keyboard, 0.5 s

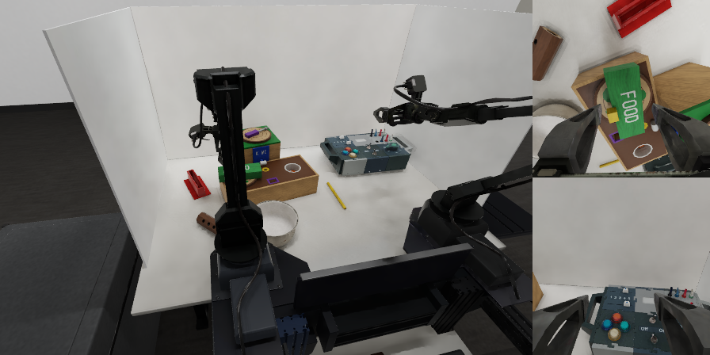R 415 347 860, -27 29 92, 96 1 28, 69. L -128 478 765, 0 98 18, 0 -18 98, 69. Camera 664, 0 59 81, 100 0 0

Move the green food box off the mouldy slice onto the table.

L> a1 f13 w9 k7 q8 l1
